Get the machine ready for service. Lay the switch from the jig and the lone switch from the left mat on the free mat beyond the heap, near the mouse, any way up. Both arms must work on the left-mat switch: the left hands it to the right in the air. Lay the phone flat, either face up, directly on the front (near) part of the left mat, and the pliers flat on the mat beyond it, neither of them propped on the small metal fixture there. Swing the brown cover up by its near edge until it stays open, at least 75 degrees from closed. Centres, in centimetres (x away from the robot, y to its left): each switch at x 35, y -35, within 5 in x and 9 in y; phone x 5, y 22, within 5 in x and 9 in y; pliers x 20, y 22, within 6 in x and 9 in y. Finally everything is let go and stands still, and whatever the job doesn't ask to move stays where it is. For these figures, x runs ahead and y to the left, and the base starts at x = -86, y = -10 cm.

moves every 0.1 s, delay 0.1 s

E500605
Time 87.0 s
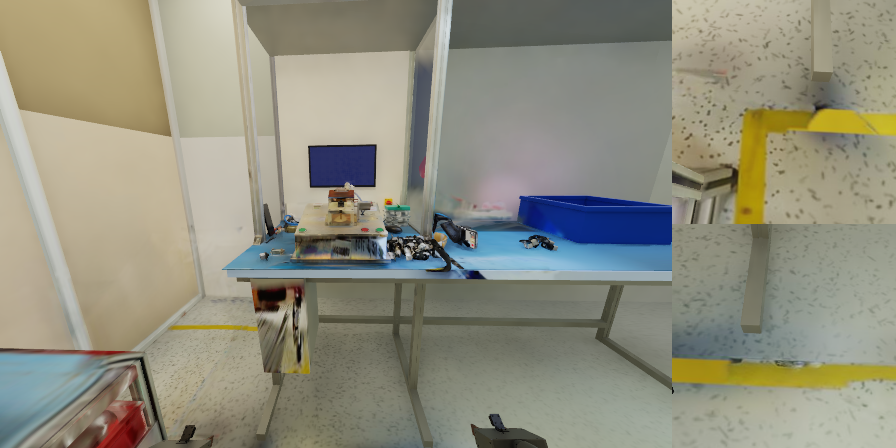C513 R617706387498565576600501501072e623665254 L391711381501567574600498501072e387664249 E500515

R498499501 E500605
R497499501 L502500500 E500562
E500515
hold
hold
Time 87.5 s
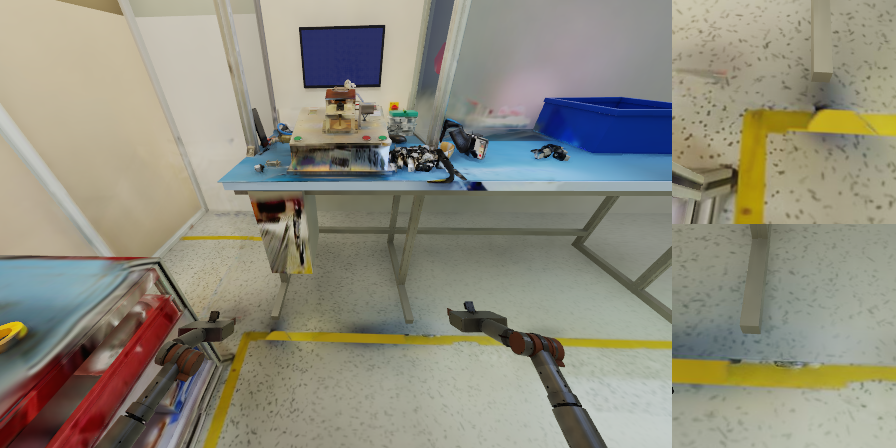C535 R615697385499565576600501500072e619656251 L389703381502567574600498499072e382655250 E500534

R499493500e500493500 L500493500e500493500
R500486500e500486500 L500486500e500486500
R500482500e500482500 L500482500e500482500
R500482500e500482500 L501482500e500482500
R499482500e500482500 L500482500e500482500
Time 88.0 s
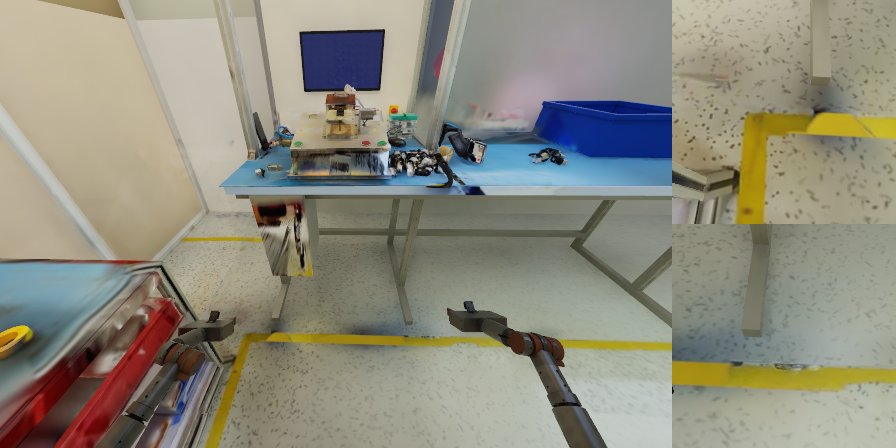C534 R614693383499565576600501500072e617652250 L387699380502567574600498499072e381651248 E500534

R499482500e499482500 L500482500e500482500
R500482500e499482500 L500482500e500482500
R500482501e500483500 L500482500e500483500
R499483501e500483501 L500482500e500483500
R499482500e500482500 L500482500e500482500
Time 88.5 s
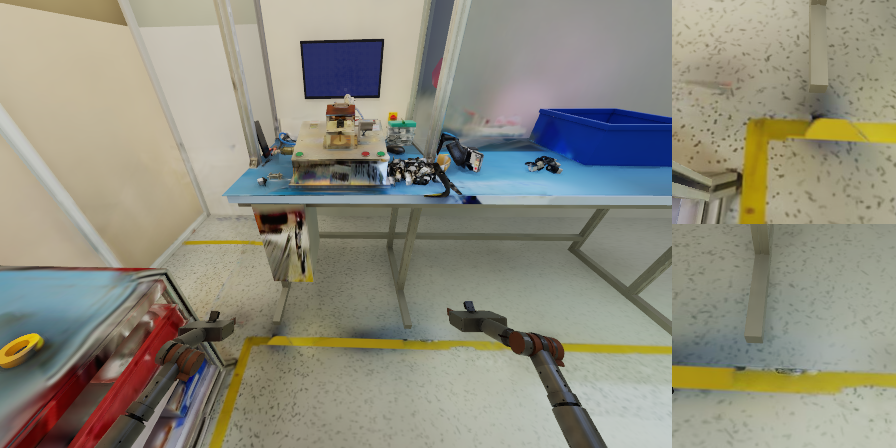C535 R611696387498565576600501501072e616655254 L384702382501568574600498500072e380655250 E500534

R500482500e500482500 L500482500e500482500
R500482500e500482500 L500483500e500482500
R500482500e499482500 L500483500e500482500
R499482500e499482500 L500482500e500482500
R499482500e500482500 L499482500e500482500
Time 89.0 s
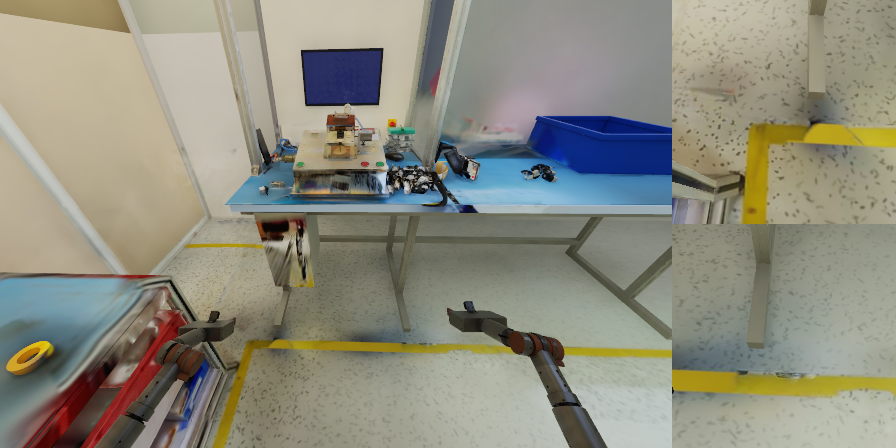C535 R612697381499565576600501500072e616656247 L386703378502568574600498499072e380656246 E500534

R500482500e500482500 L500482501e500482500
R500482500e500483500 L500482500e500482500
R499482500e500483500 L500482500e500483500
R499482500e500482500 L500482500e500482500
R500483500e500482500 L500482500e500482500
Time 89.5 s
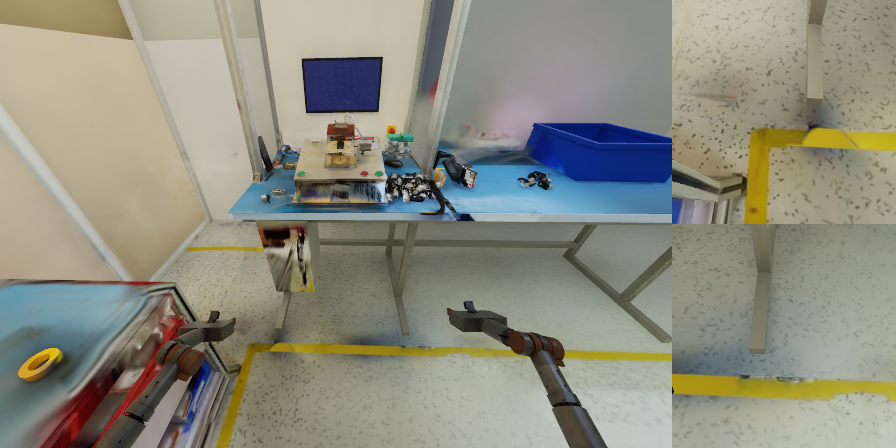C535 R613698383499565576600501500072e617657250 L387704380502568574600498500072e381657248 E500534

R500483500e500482500 L500482500e500482500
R499482500e499482500 L500482500e500482500
R499482500e499482500 L500482500e500482500
R500482501e500483500 L500482500e500482500
R500482500e500483500 L500483500e500483500
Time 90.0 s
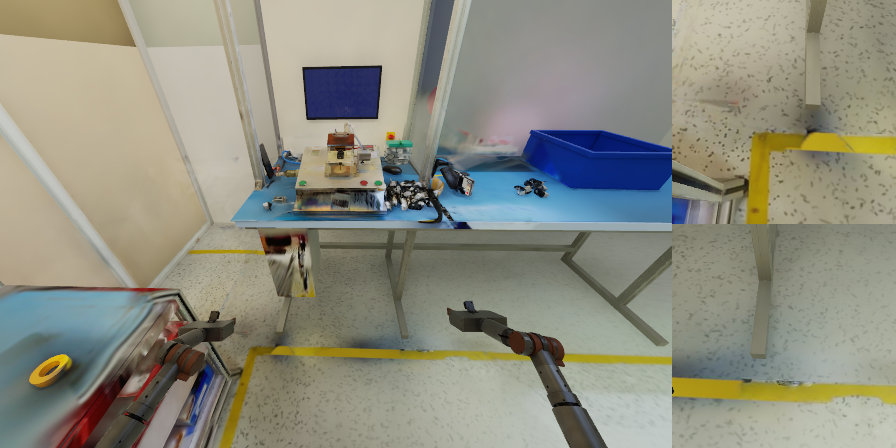C534 R610696387499565576600501500072e614655253 L384702383502568574600498500072e378655251 E500534

R500482500e500482500 L500483500e500482500
R499483500e500482500 L500482500e500482500
R499482500e499482500 L500482500e500482500
R500482500e500482500 L500482500e500482500
R499482500e500482500 L500482500e500482500
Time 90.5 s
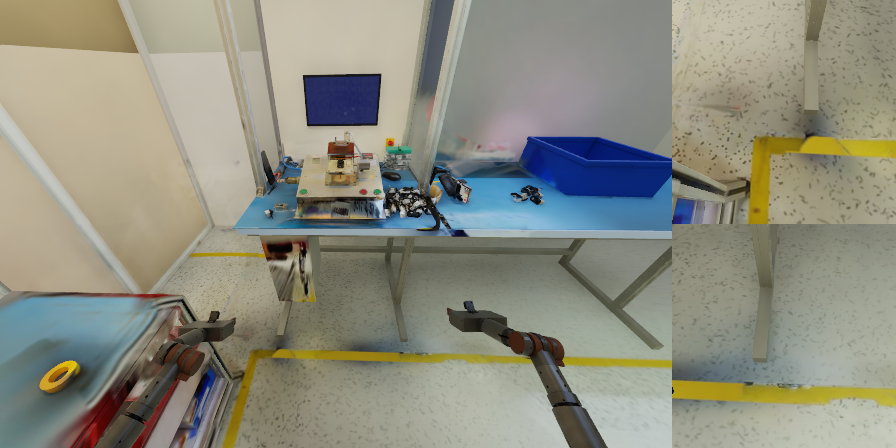C534 R614693384499565576600501501072e619653251 L388700379501568574600498500072e383652247 E500534

R499482500e500483500 L500482500e500483500
R500482500e500483500 L500482500e500483500
R500482501e499482500 L500482500e500482500
R500482500e499482500 L500482500e500482500
R499482500e500482500 L500482500e500482500
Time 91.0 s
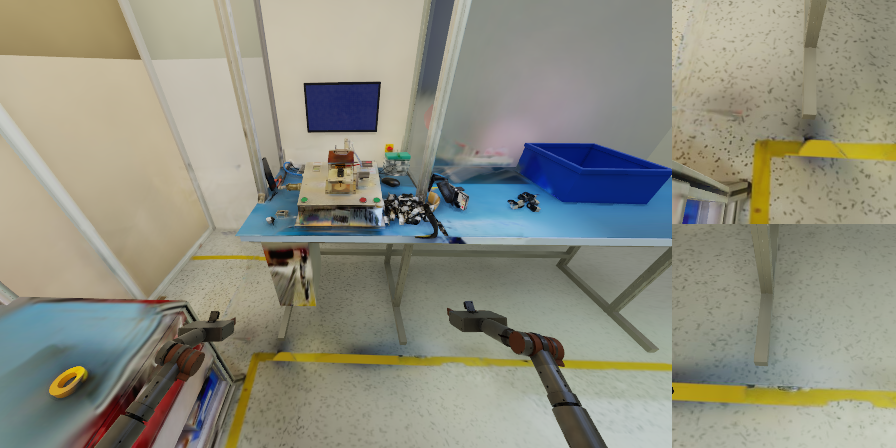C534 R614691384499565576600501500072e618650251 L387697380502568574600498500072e382650249 E500534

R499483500e500482500 L500483500e500482500
R499482500e500482500 L500483500e500482500
R500482500e500482500 L500482500e500482500
R500482500e500482500 L500482500e500482500
R500482500e499483500 L500482500e500482500
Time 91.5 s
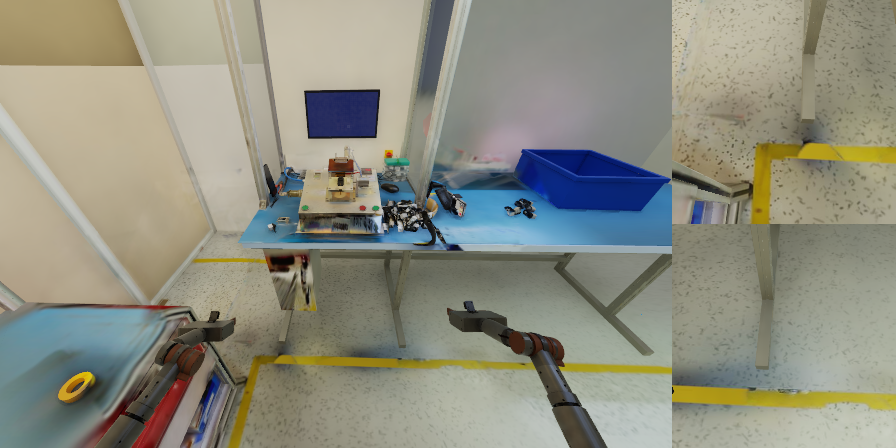C534 R616691387499565576600501501072e621650254 L390697383501568574600498500072e385650251 E500534

R499482500e499483500 L500482500e500483500
R499482500e500482500 L500482500e500482500
R499483500e500482500 L500482500e500482500
R500482500e500482500 L500482500e500482500
R500482500e500482500 L500482500e500482500
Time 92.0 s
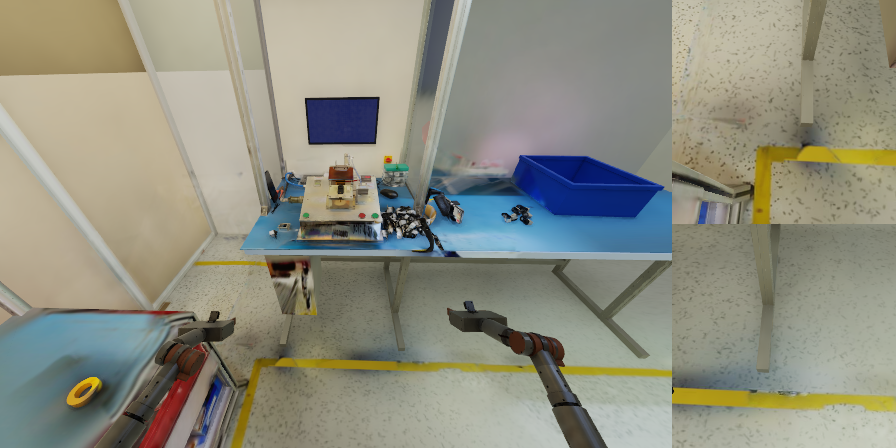C534 R612698384498565576600501501072e617657250 L385704378501568574600498500072e381657247 E500534

R499482501e500482501 L500483500e500482500
R499482500e499483501 L500482500e500483500
R500482500e499483500 L500482500e500483500
R500482500e500482500 L500482500e500482500
R499482500e500482500 L500482500e500482500
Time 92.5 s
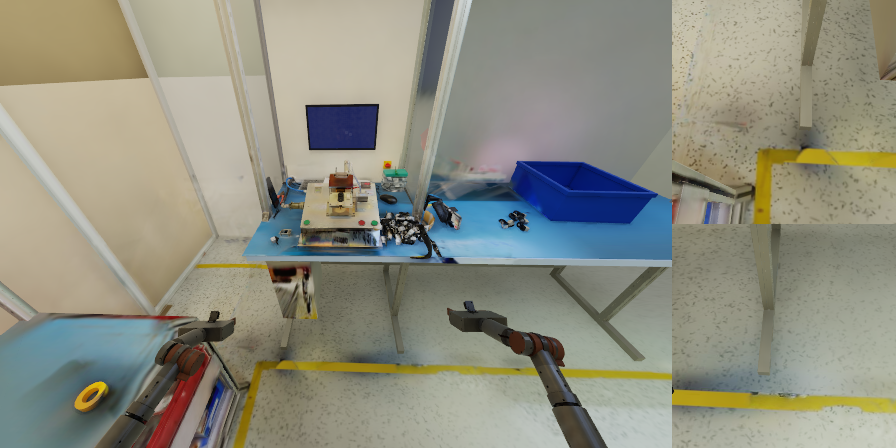C534 R616695385498565576600501502072e622654252 L389701378501568574600498501072e385653247 E500534

R499482500e500482500 L500482500e500482500
R500482501e500482500 L500482500e500482500
R500482500e500482500 L499483500e500482500
R499484500e500484500 L500484500e500484500
R499491500e499491500 L500491500e500491500
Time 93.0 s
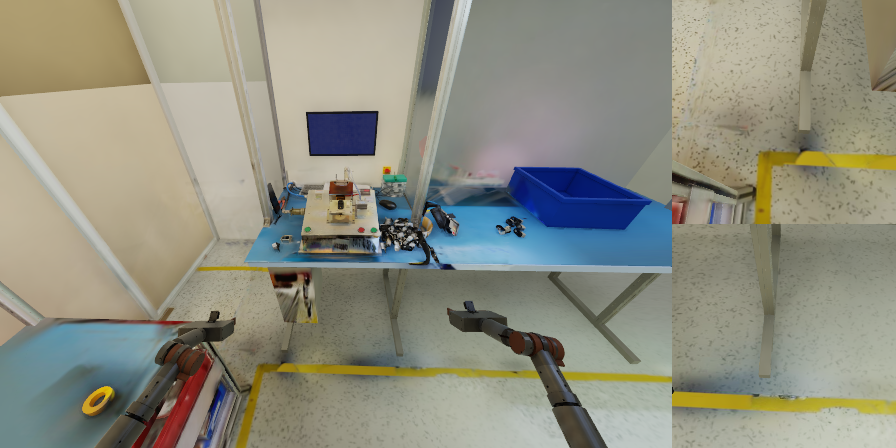C534 R612693382500565576600501499072e614652249 L385699381503568574600498499072e378652250 E500534

R500497500e499497500 L500497500e500497500
Re500500500 Le500500500
Re500500500 Le500500500
Re500500500 Le500500500
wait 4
R493490503499500500460 L505495501500499500460
R487480505499500500460 L510491501501499500460
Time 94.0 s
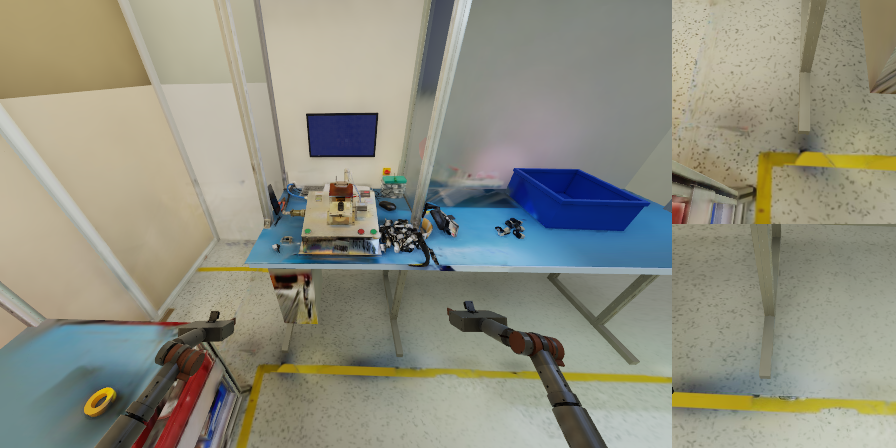C534 R611693382500566576600501499062e613652250 L386700381502568573600498499062e379652250 E500534

R476462509498501500479 L518485501502498500478
R468448511497502500494 L523480502502497500494
R461436516498502500500 L529475503502497500500
R459434517497501500500 L530474503502497500500e520500504
R454432517497501500500 L533472504503497500500e515500505
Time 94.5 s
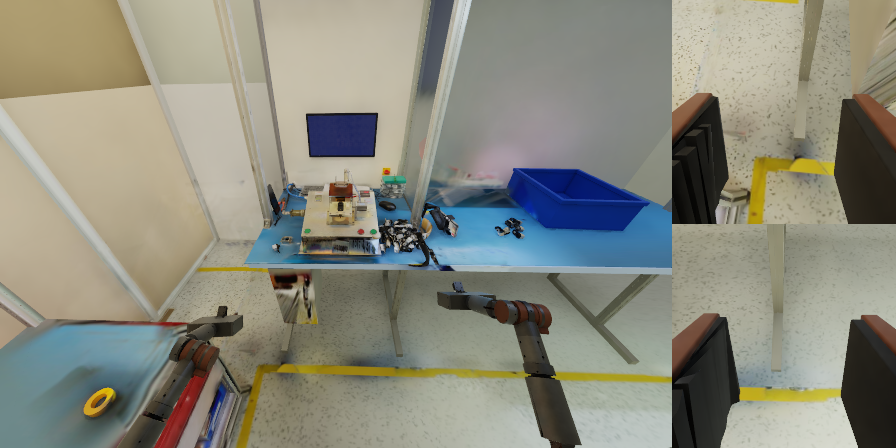C534 R597671387502571571600500497031e598651264 L396691381498566575600499504032e392653250 E500534

R453432516498501500500 L531473503503497501500
R448436512498501500500 L532473503503497500500
R444439509498502500500 L532473503503497500500e515498509
R438444505499504501500 L532472503503497500500e507499512
R437449502500505501500e466466530 L531472504503497501500
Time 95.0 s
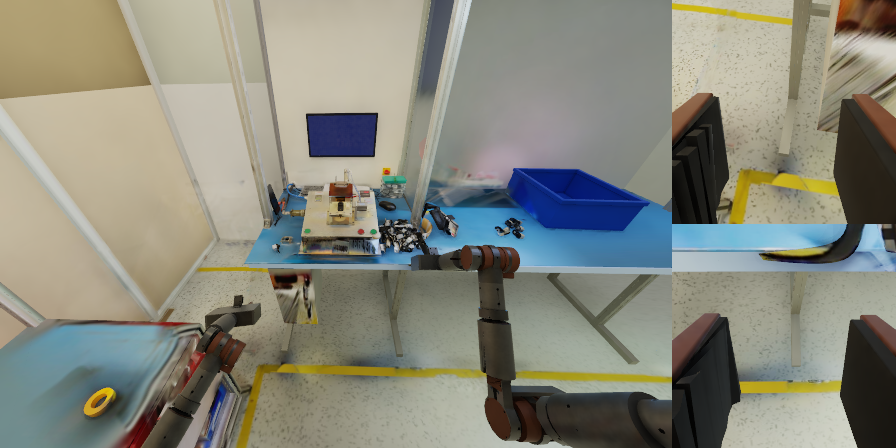C534 R570639392506575566600499492031e575638288 L413677383492562578599499510032e402652253 E500534

R432453497500504501500e471466527 L533472504503497501500
R433456496501504499500 L532472503503497500500e511497517
R432458495500505500500 L531473503502497500500e503498521
R429459493500504501500e464454517 L531471504503498501500
R435462494500504500500e474455519 L529475503503497500500
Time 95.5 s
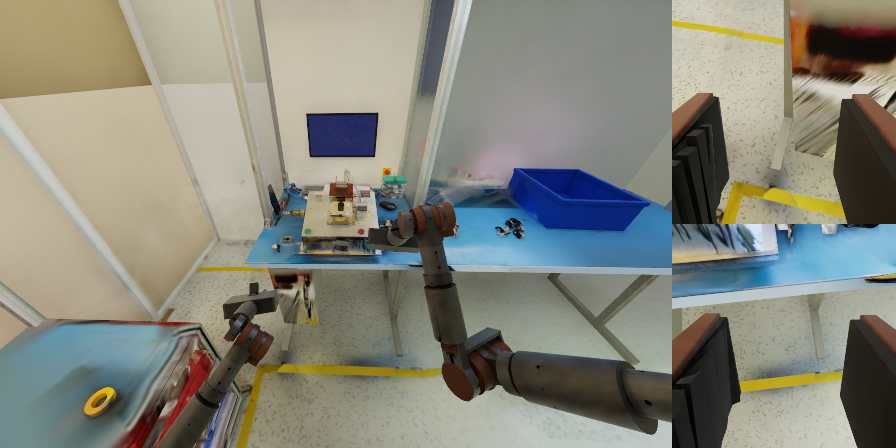C534 R535617391511576564598500482031e555618299 L428662384486558580599500516031e409650260 E500534

R441464495500504499500 L527477503502497500500e507495521
R454471496 L521482502e494498524
R468480496500501500500e495471515 L514485503502500501500
R486489499e502484512 L507492502
R498494502 L502498501e496500505
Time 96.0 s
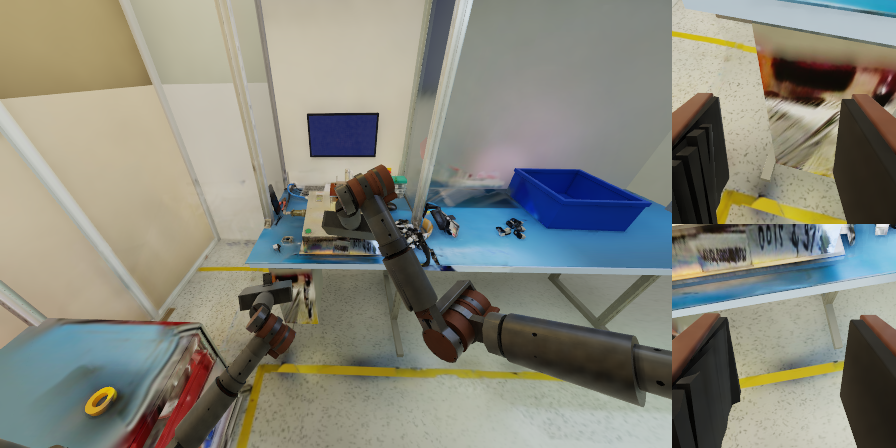C534 R510604389515577563597500477031e545599306 L439652385484555582598500520031e414648268 E500534

Le494500504
hold
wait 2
B505498501
B509496503
B514495504
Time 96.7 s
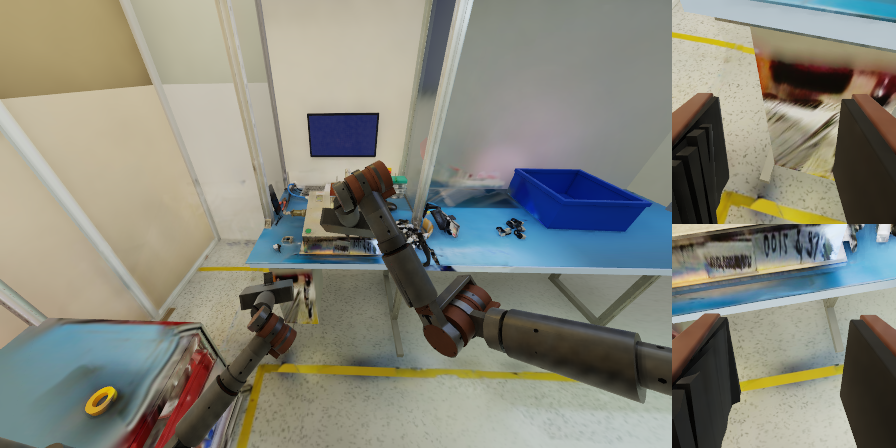C534 R510603390515576563597500477031e545598308 L440652386484555582598500520031e414648270 E500534

B517493505
B518492505
B518492507
B518492507
B518492507
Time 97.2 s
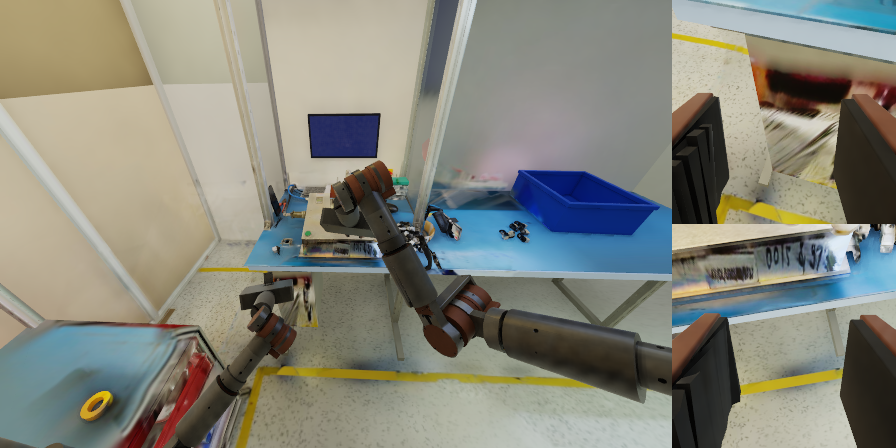C534 R516603391514576563598500478031e552598310 L446652386482555582598500521031e421649270 E500534

B518492507
B518492507
B518492507
B519492507
B519492507
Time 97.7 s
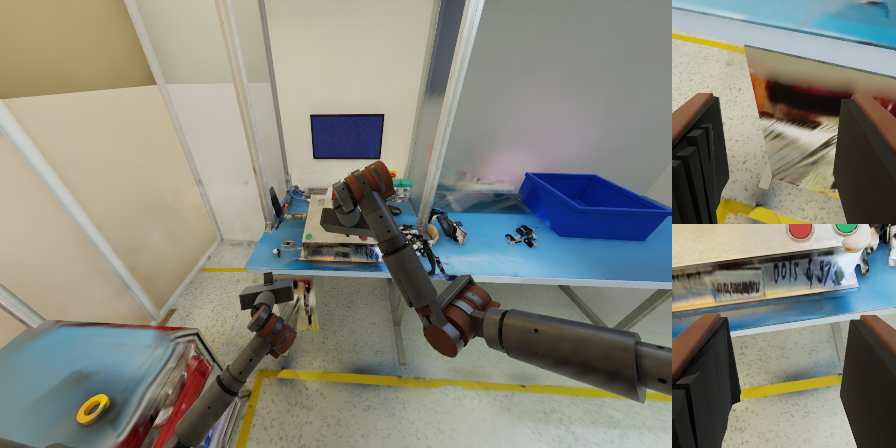C534 R512603384514576563598500478031e548598303 L442653379482555582598500521031e417649263 E500534

B519492507
B518492507
B518492507
B518492507
B518492506
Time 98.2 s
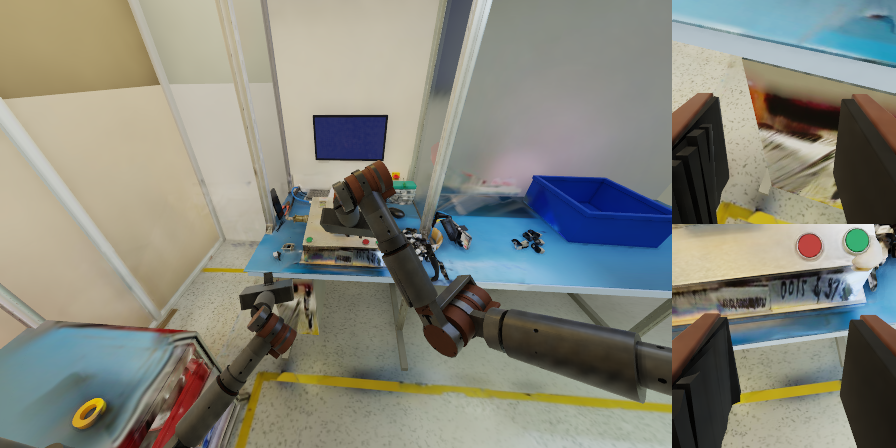C535 R513608387513576563598500479031e550603306 L443657382482555582598500522031e420654265 E500534

B518492507
B518492507
B518492507
B518492507
B518492507
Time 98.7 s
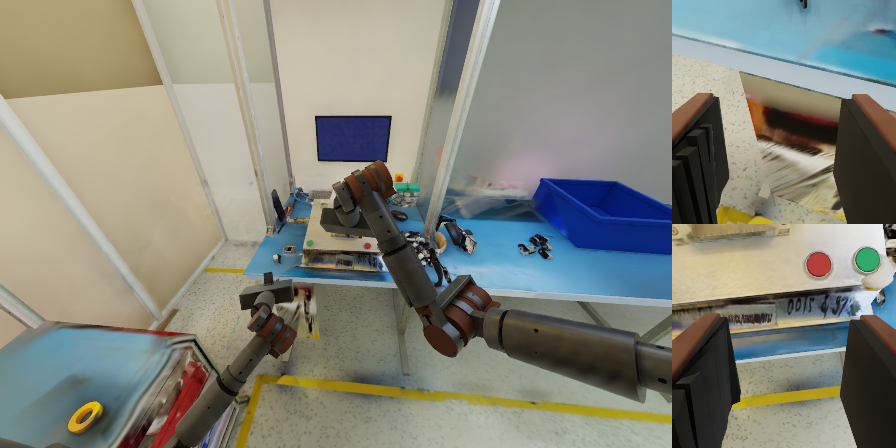C535 R513605389514576563598500478031e549600307 L443654384483555582598500521031e417650267 E500534

B518492507
B518491507
B518491507
B518491506
B519492507
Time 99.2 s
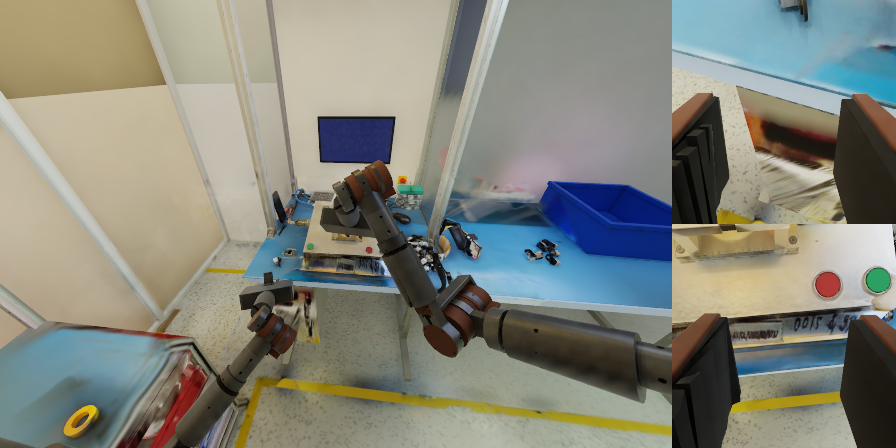C534 R511604390514576563598500478031e547599308 L441653385482555582598500521031e416650269 E500534

B519492507
B519492507
B518492507
B518492507
B518492507
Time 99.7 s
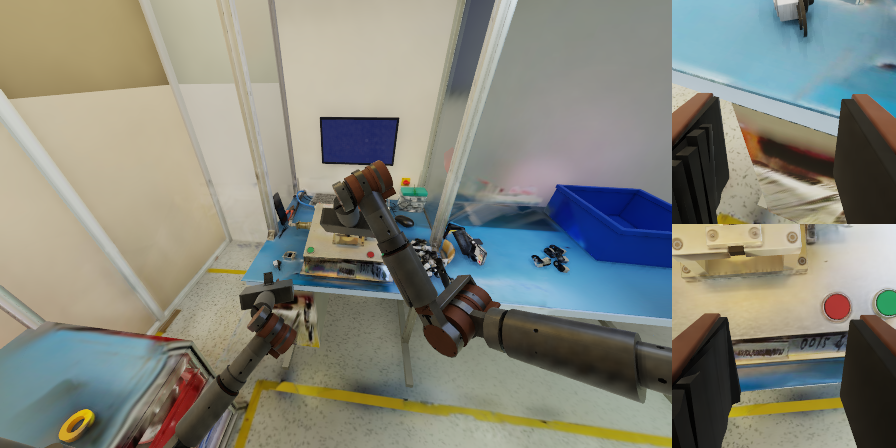C535 R512607391514576563598500479031e549602310 L442656386482555582598500522031e418652269 E500534

B518492507
B518492507
B518492507
B518492506
B518492506
